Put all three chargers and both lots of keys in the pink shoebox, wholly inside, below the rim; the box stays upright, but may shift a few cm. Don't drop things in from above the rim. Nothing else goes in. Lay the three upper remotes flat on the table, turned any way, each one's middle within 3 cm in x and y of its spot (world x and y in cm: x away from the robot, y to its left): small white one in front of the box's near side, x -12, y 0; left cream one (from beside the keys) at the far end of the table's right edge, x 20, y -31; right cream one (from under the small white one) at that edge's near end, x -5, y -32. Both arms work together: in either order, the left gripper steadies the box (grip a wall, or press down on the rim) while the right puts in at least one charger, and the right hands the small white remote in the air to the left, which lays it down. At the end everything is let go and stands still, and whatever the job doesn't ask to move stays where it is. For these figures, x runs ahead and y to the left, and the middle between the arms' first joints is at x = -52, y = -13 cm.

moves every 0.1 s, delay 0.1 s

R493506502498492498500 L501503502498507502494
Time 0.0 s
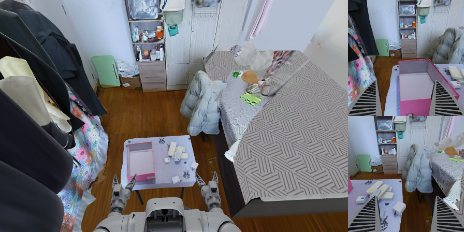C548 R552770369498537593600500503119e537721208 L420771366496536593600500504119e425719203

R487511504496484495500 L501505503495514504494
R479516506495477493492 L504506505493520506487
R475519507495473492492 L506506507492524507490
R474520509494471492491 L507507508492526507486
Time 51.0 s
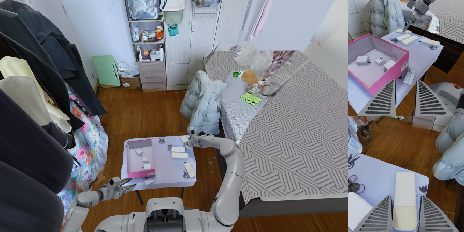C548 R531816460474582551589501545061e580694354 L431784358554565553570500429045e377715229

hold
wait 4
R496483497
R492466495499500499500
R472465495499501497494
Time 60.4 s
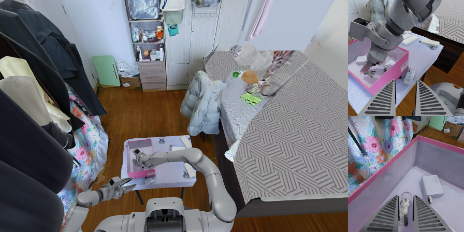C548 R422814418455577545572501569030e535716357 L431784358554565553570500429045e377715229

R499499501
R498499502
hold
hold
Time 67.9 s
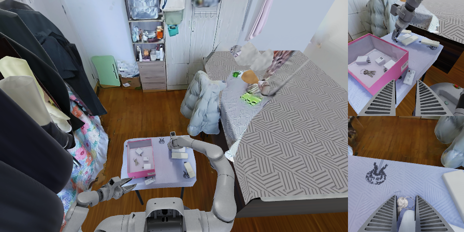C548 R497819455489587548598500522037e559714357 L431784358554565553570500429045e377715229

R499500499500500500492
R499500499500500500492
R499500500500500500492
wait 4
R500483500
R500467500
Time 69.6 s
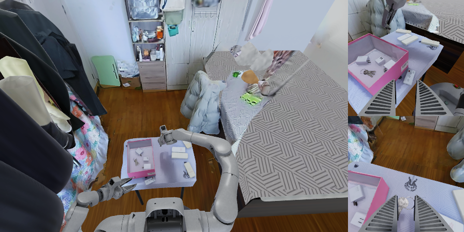C548 R474784443479584549593501537035e562700360 L431784358554565553570500429045e377715229

R440485473503488502494
R438491473503488502494
R437494474504488502494
R437496473504488502504
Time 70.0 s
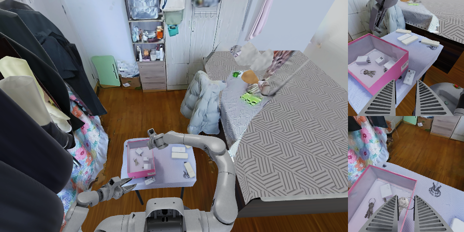C548 R451779432469582548586502552034e554699362 L431784358554565553570500429045e377715229

R438503472503488503500
R439508473503488503500
R454529480503491502500
R467547484502493501500
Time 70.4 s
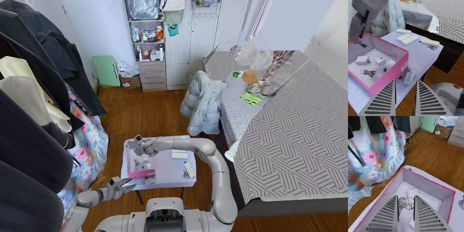C548 R428781421458578546576502565034e543703361 L431784358554565553570500429045e377715229

R483555490501496500500
R493554496500498500500e491540487
R498546499e494536487
R501542496499499500500
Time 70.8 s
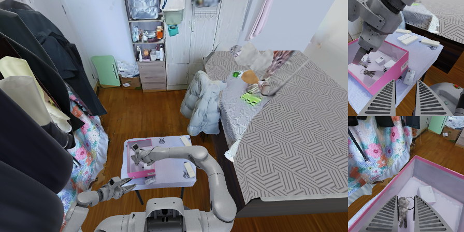C548 R421801418455577546572501569034e537715358 L431784358554565553570500429045e377715229

R500528498
R500519500
R500509501500500500514
R500503501500500500512
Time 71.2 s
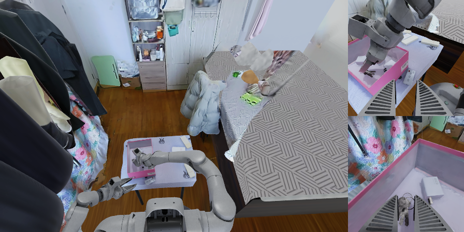C548 R421812417455577545571501570036e536721355 L431784358554565553570500429045e377715229

R500500502500500500508
hold
hold
hold
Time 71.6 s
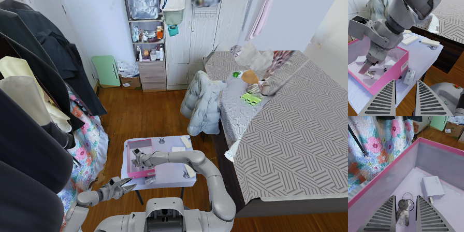C548 R421812418455577545571501570044e537721355 L431784358554565553570500429045e377715229

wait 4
R506484497
R511469494
R528457491
R543455487
R551453487500500500506e558480501
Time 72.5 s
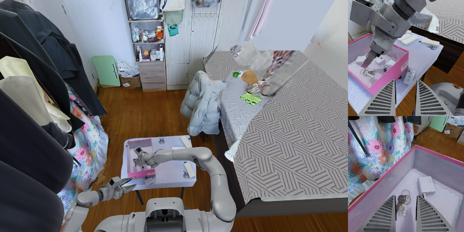C548 R429801414455577544571501570044e546716357 L431784358554565553570500429045e377715229

R552452487500499500506e556480496
R556459484499499499506
R557460484
R560465484500500499505
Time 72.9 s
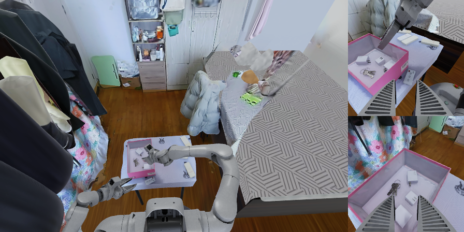C548 R450784407455578543570501572051e569708356 L431784358554565553570500429045e377715229

R563472482
R564481481500500500505
R564488481499499500500
R557492485e543501455
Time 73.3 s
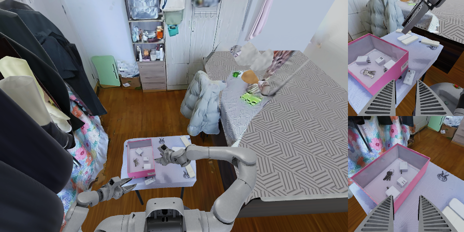C548 R474776400454579541568501573055e591701345 L431784358554565553570500429045e377715229

R550494487e534504457
R536502486
R525500491
R512498496
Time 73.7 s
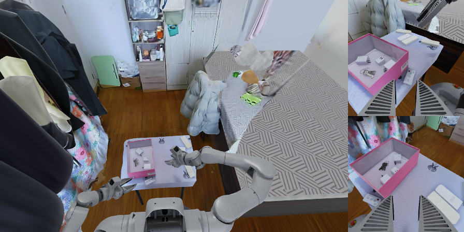C548 R491774396455579541568501573056e604701331 L431784358554565553570500429045e377715229

R504499498
R499498499
R499498498
R499498498
R499498499
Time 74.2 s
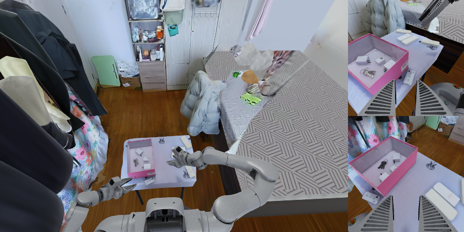C548 R494774395455579541569501573056e606701328 L431784358554565553570500429045e377715229

hold
hold
hold
hold
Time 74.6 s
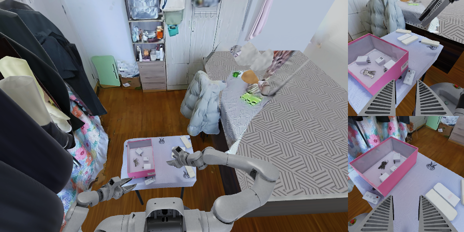C548 R494774395455579541569501573056e606701328 L431784358554565553570500429045e377715229

hold
hold
hold
hold
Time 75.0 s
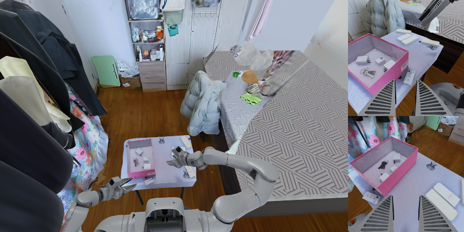C548 R493774395455579541569501573056e606701328 L431784358554565553570500429045e377715229

hold
hold
hold
hold
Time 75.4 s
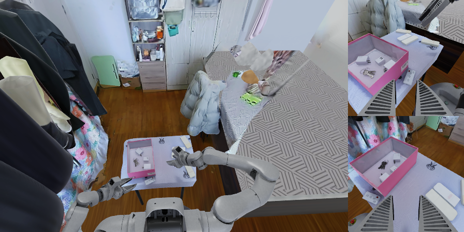C548 R493774395455579541569501573056e606701328 L431784358554565553570500429045e377715229

done
